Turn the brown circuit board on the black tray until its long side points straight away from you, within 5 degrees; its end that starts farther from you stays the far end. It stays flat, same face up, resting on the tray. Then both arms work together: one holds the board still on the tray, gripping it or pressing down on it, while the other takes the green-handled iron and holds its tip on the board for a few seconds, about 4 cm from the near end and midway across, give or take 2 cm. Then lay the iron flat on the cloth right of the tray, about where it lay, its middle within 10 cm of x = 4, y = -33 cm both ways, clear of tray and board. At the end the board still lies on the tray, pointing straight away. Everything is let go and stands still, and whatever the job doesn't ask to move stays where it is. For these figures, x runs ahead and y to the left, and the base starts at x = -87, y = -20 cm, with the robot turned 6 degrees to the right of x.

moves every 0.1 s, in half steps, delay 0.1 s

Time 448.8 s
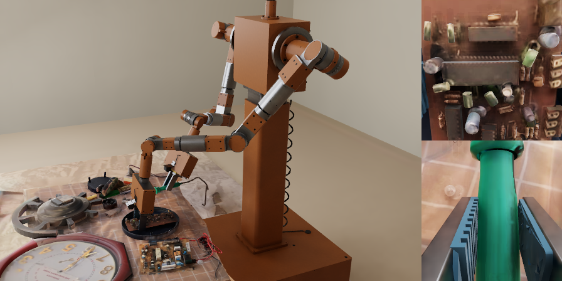C520 R458715700459587472444500583020e518671789 L437725642486599494462501593071e525644641 E500545

R513478490509468491490
R511478485509470491490
R510478487509470489490
R509478484511470490490
R505478483513470490490
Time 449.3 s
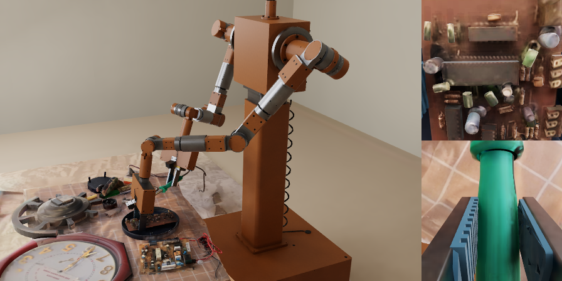C520 R462710697477593471422500562020e506669785 L437725642486599494462501593071e525644641 E500545

R501478483515470491490
R500478480515470491490
R501480478515472491490
R499480478516472494490
R496480479518470495490
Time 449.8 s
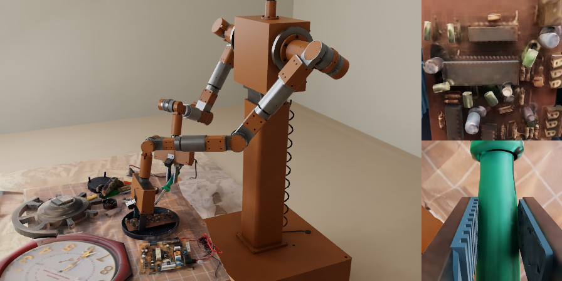C520 R463705692492598481407500538020e493662773 L437725642486599494462501593071e525644641 E500545

R494480478518472495490
R493476475519472496490
R493478475519472496490
R490480474519474497490
R489480475519474497490
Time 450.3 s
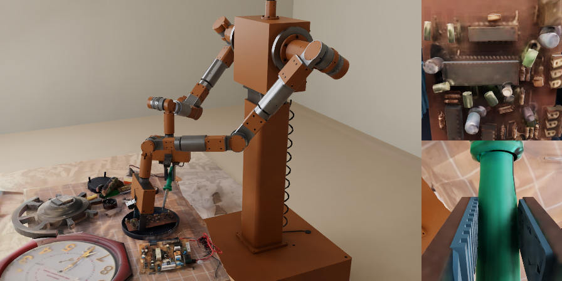C520 R461700686500600499401500512020e483651759 L437725642486599494462501593071e525644641 E500545

R493486482513482499490
R494492489509488500490
R498494495504494500490
R501498498
hold
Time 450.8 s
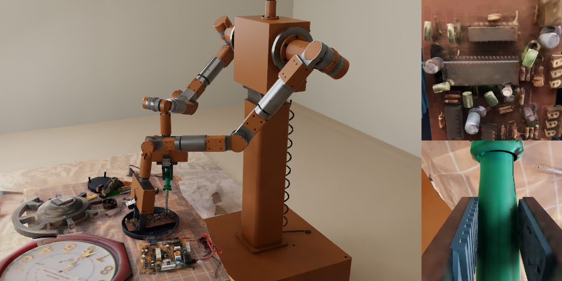C520 R461698684501600507400500501020e479644751 L437725642486599494462501593071e525644641 E500545

hold
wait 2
R496502500
R491504500
R493504501
R496506500
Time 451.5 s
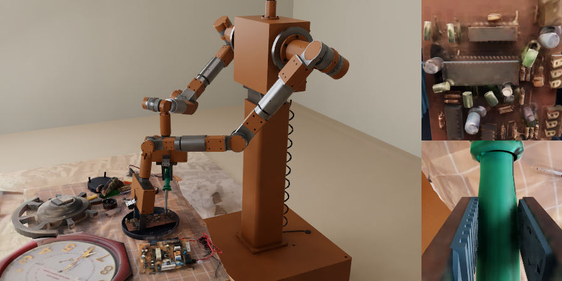C520 R460698683500600507400500501020e479644751 L437725642486599494462501593071e525644641 E500545

R496508500
R496508500
R496508500
R497504501
R500504500
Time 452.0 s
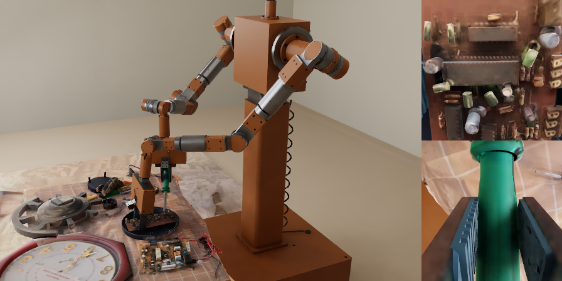C520 R459700683501600507400500501020e479644751 L437725642486599494462501593071e525644641 E500545

R500508500
R500508500
R500508500
R502508501
R500508500
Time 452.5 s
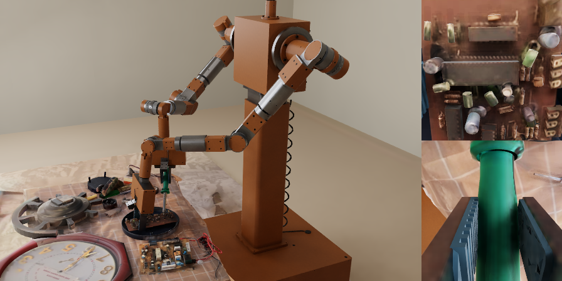C520 R459701683500600506400500501020e479644751 L437725642486599494462501593071e525644641 E500545

R499504502
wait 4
R500502500
hold
R502500501
R502502501
hold
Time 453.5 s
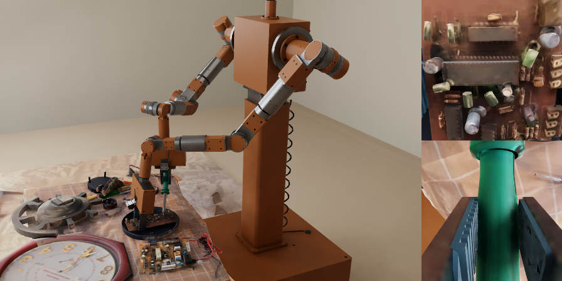C520 R459702683500600506400500501020e479644752 L437725642486599494462501593071e525644641 E500545

hold
hold
hold
R499500502
R499502502
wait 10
R500502500
hold
hold
hold
R499500502
hold
R500502500
hold
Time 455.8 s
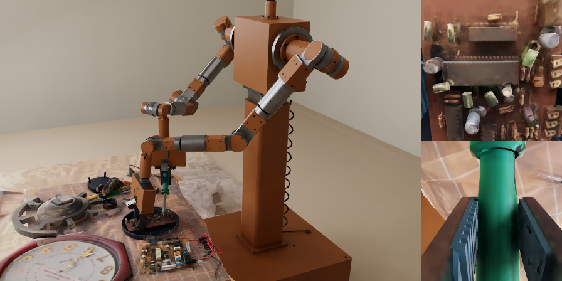C520 R459703683500600506400500501020e479645752 L437725642486599494462501593071e525644641 E500545

hold
hold
hold
hold
R499500502
R500500500
R500502500
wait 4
R500492500
R500482500
R503478503496506500490
R508480508491510500490
R512492512486516502490
R516508518481524503490
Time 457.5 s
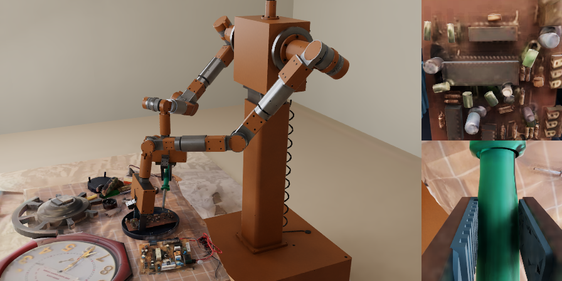C520 R460699685499600500400499508020e481648756 L437725642486599494462501593071e525644641 E500545

R511510514488516501490
R507512514490516502490
R507516518483524503490
R508514517488516501490
R504516519490516502490
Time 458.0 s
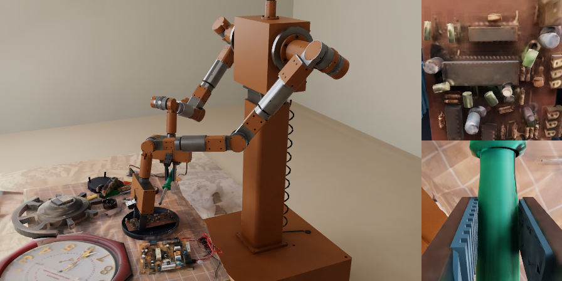C520 R463703690496599488403499526020e488658767 L437725642486599494462501593071e526644641 E500545

R501516518482524505490
R504512515490516502490
R503516519492518503490
R498516514483526508490
R503512512489516504490
